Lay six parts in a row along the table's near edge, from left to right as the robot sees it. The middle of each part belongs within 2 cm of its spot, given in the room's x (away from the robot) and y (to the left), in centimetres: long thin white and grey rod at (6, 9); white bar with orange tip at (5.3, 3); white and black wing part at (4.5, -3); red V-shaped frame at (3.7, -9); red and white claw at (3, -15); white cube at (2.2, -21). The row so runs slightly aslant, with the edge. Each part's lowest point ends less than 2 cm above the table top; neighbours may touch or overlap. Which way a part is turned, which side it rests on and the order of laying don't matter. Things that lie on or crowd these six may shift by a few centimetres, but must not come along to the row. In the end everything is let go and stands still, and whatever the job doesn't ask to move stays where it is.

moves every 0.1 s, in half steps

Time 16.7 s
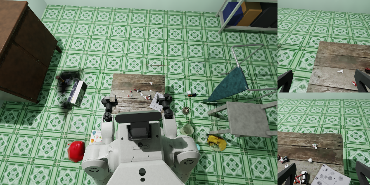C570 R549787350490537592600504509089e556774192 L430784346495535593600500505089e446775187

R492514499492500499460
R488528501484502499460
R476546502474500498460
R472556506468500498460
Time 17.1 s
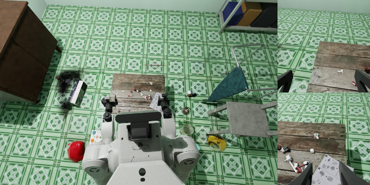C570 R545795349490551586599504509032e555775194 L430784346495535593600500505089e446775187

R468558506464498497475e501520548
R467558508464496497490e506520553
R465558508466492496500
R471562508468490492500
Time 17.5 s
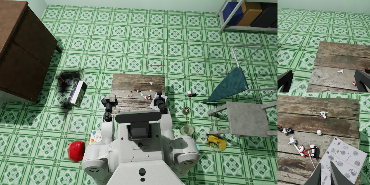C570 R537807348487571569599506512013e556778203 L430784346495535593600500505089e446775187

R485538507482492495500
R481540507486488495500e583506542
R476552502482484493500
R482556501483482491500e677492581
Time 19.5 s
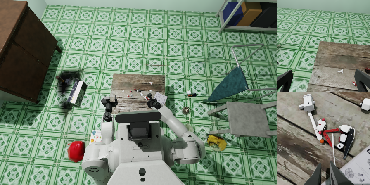C570 R522840348473585546589504545013e599773237 L430784346495535593600500505089e446775187

R513496515
R507496511
R504498504
R504500502
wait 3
R501508510502496498500
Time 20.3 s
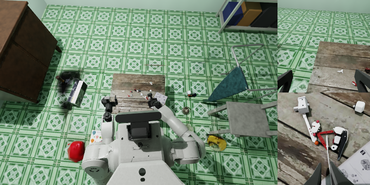C570 R523840349475584548590502544013e600773238 L430784346495535593600500505089e446775187

R501516518502494498500
R503524520500494500500
R499528514500494500500e514492535
R498528506e514492531
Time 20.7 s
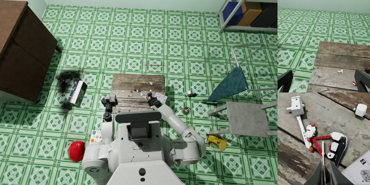C570 R523844352473584547588501548013e601772242 L430784346495535593600500505089e446775187

R500522506
R501510510
R500506506
R498504502500498502495e509494513
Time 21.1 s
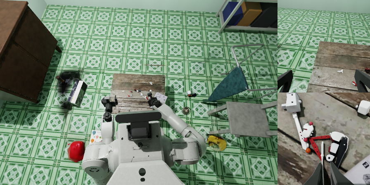C570 R524847353474584547588500548013e602772245 L430784346495535593600500505089e446775187

R498502498498498500495e509494511
R500502498498498500495
R500502498498500500495
hold
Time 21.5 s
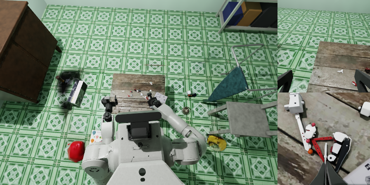C570 R523847353473584547587501549003e603771246 L430784346495535593600500505089e446775187

R498502496
hold
hold
R500494502500500500506
R498486504
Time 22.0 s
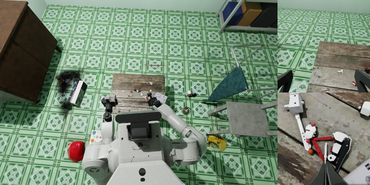C570 R523846353473584547587501548003e602771246 L430784346495535593600500505089e446775187

R493476512
R486468521
R488452525e510490527
R492440522e520486525
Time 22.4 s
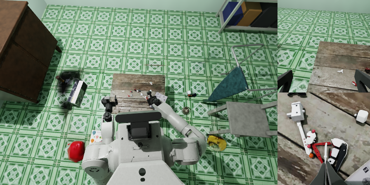C570 R521841356473585546588502548003e603771248 L430784346495535593600500505089e446775187

R493456512
R506484506
hold
R500502496
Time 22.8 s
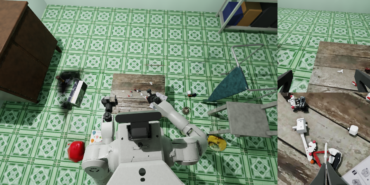C570 R521835359473584548588501548003e604770251 L430784346495535593600500505089e446775187

hold
hold
hold
hold
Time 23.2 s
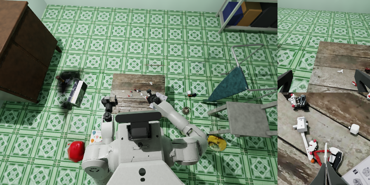C570 R521836358473584548588501548003e604770251 L430784346495535593600500505089e446775187

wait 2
R490488497500498500500
R478478494500496500500
R451478485500492500500
R431486479500490502500e490502525
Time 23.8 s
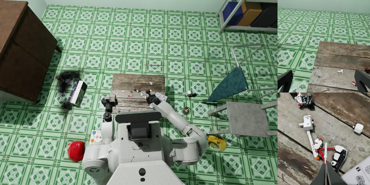C570 R518835355473585546586500551003e604770251 L430784346495535593600500505089e446775187

R429494477500488502500e492500530
R425488485502488504500
R434482499504490500500
R424488491504488500500
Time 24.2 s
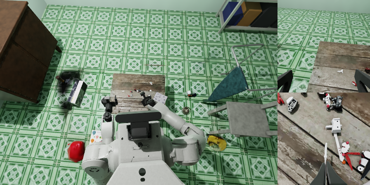C570 R505834350469585543582500558003e601771255 L430784346495535593600500505089e446775187

R441494488502492502500e490500531
R445494486500492502500e492496535
R441494488500488502500
R438490496504488500500
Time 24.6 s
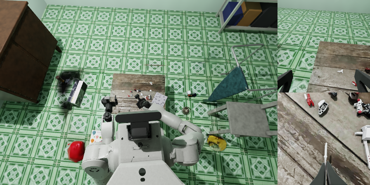C570 R493835344466585540577502563003e598771259 L430784346495535593600500505089e446775187

R454490501504492500500
R441492486500490502500e480500533
R433496481500488502500e477498541
R421496478500486502500
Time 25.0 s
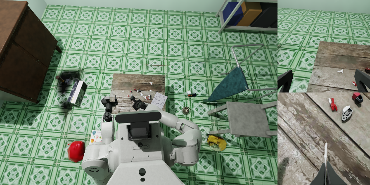C570 R482836339462585536571502570003e594772265 L430784346495535593600500505089e446775187

R452488505502494502500
R446486500502492502500
R437494486502488500500e471498540
R423498479502486500500e465496548
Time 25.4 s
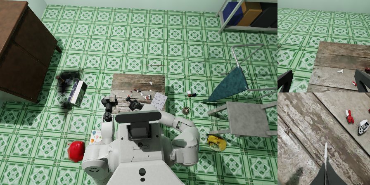C570 R471836337460585535567501575003e588773270 L430784346495535593600500505089e446775187

R446492492500492502500
R444488502502494504500
R438498494502492502500
R431506483502490500500e457498537
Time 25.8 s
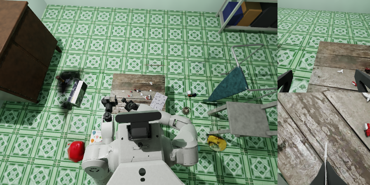C570 R461836335458585533563500578003e582773275 L430784346495535593600500505089e446775187

R449504486500492500500e471492538
R462512493500494502500
R481516517
R485526511502498500500
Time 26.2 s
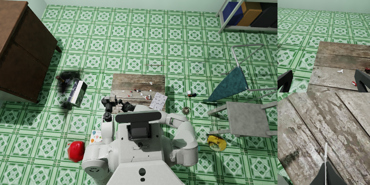C570 R454839334456584532560501580003e577773279 L430784346495535593600500505089e446775187

R488528499e492490526
R486522497500496500500e494488528
R492510499
R495500518
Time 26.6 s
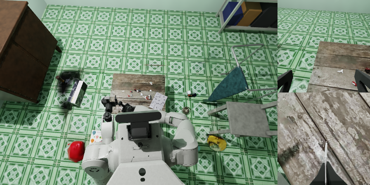C570 R454845331457585530558501581003e577772282 L430784346495535593600500505089e446775187

R495502514
R496510506
R494512504e497492516
R494510504e497492520
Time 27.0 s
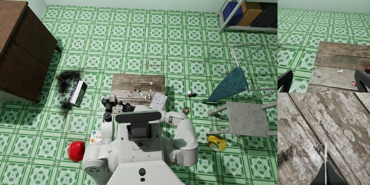C570 R454847332457585531559500581003e576771283 L430784346495535593600500505089e446775187

R494502504500500502514
R497500508500500502512
R496498502500500502508
R496496502
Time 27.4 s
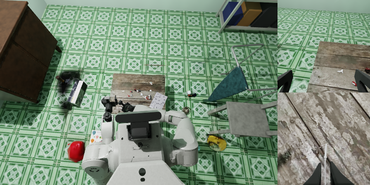C570 R453846334456584532559500581014e576770285 L430784346495535593600500505089e446775187

R496498502
R496498502
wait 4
R498482500
R500464500
R509438515500500500514
R518418535502500500514
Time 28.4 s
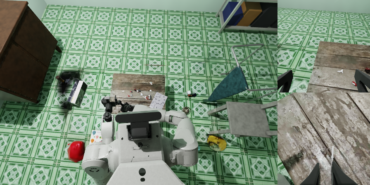C570 R451839332455584529557503582023e577769286 L430784346495535593600500505089e446775187

R536442561502502498509
R547472577e533462548
R549494578e528460552
R547494577
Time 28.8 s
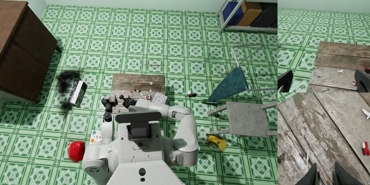C570 R458833345456584530558501581027e582763293 L430784346495535593600500505089e446775187

R545492579
R541494571
R531498548
R523506540
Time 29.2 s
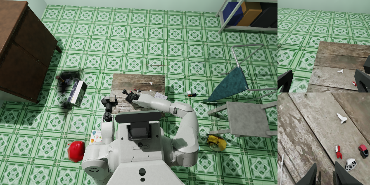C570 R464832357456584531559501581027e585759298 L430784346495535593600500505089e446775187

R515512537e502478526
R517516537e500478528
R516514529
R510502535
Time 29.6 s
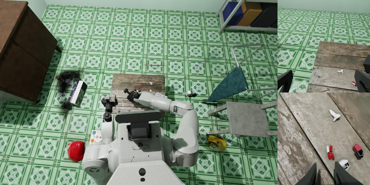C570 R467836361456585530559501581027e585757301 L430784346495535593600500505089e446775187

R506500523
R503506510
R500512504
R498514502502496500500e495490514
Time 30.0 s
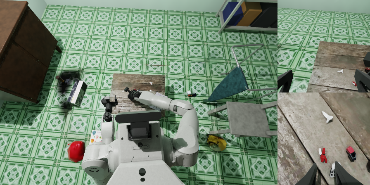C570 R468837364456584531559501581027e584756302 L430784346495535593600500505089e446775187

R496514502e495488516
R498512504500496500500
R497502512
R499500508
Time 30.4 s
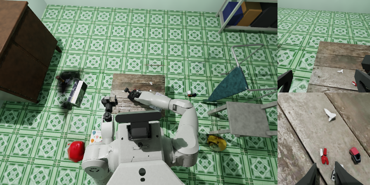C570 R468840364456584530558501582027e584755304 L430784346495535593600500505089e446775187

hold
hold
hold
R490506503500492500500
R482516505500486500500
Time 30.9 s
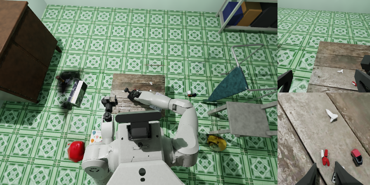C570 R467841364454584528555502584027e583754305 L430784346495535593600500505089e446775187

R483522511502486498500
R487524511502490498500
R493524508502494498500
R496522506502496500500
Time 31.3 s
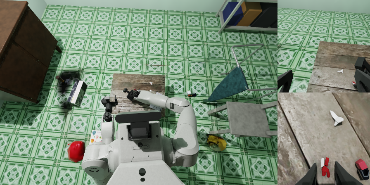C570 R464845365453584526549501587027e579754307 L430784346495535593600500505089e446775187

R496516502
R498510502e493512489
R500504500500498498495e497510490
R500502500500500500495
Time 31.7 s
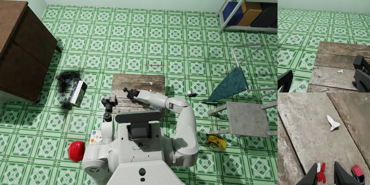C570 R464845368452584527549500587025e577755307 L430784346495535593600500505089e446775187

R502506494498500500491
R502506494498500498491
R502504496500500498491
R502500500500500500493
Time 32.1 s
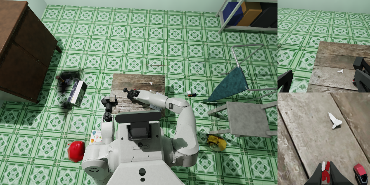C570 R464846367453584526548500587011e577755307 L430784346495535593600500505089e446775187

R500500500500500500494
R500502500500500500495
R502502500500500500495
R502502498
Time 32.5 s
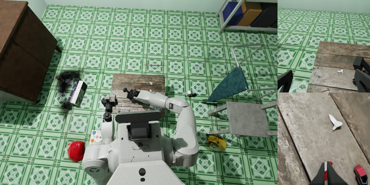C570 R464845367452584526548500588004e577755307 L430784346495535593600500505089e446775187

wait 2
R502494498500500500506
R502488498
R502476500
R496460502
R500452506
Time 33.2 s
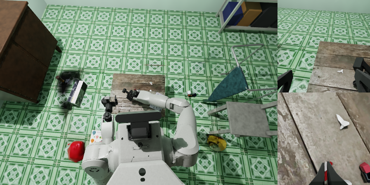C570 R463843364452585524547501588004e578754307 L430784346495535593600500505089e446775187

R501448508
R499464508
R499480510
R498492506
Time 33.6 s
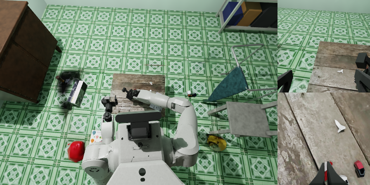C570 R463838364452584524547501588004e581753307 L430784346495535593600500505089e446775187

R498494506
R498494504
R500494504
R498496504
R500498504
hold
R506486494500502500500
R515474489500506500500
R538478475500512500500
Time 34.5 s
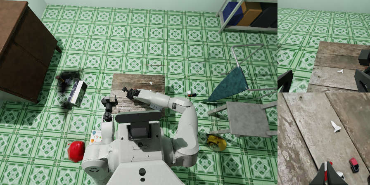C570 R464833365453584528550500586004e584753306 L430784346495535593600500505089e446775187

R555490462500516500500
R558510448496514498500
R562520440494514498500
R560510446498518500500
